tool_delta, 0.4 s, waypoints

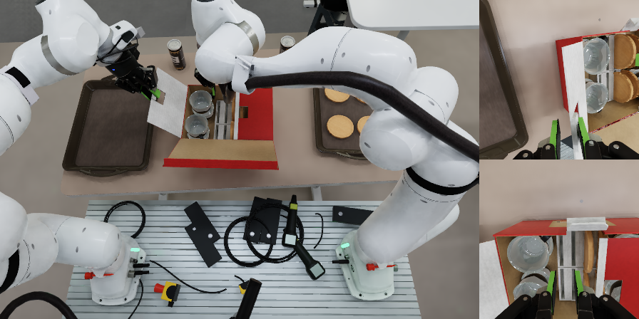R -76 781 601, -2 100 0, 100 2 -4, 27. L -271 739 558, 39 92 -8, 92 -39 -3, 25. Camera 959, -1 91 42, 100 1 0

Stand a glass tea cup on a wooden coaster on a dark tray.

R498478512498500500499 L500500500
